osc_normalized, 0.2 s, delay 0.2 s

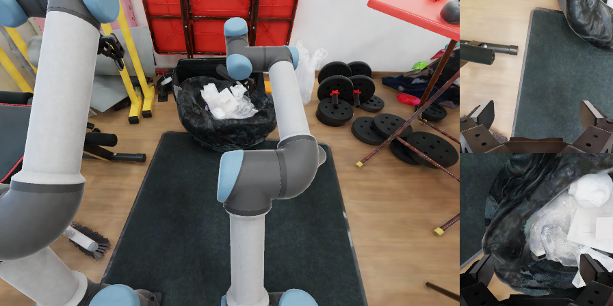R 779 -98 380, 23 -12 -97, 68 73 7, 85. L 548 315 603, 17 -2 -98, 7 -100 3, 85. Camera -55 -60 953, 64 1 -77, 2 -100 1

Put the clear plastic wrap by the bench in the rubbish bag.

[0.006, 0.000, -0.004, 0.004, 0.000, 0.004, -0.99, 0.000, 0.000, 0.000, 0.000, 0.000, 0.000, -1.00]
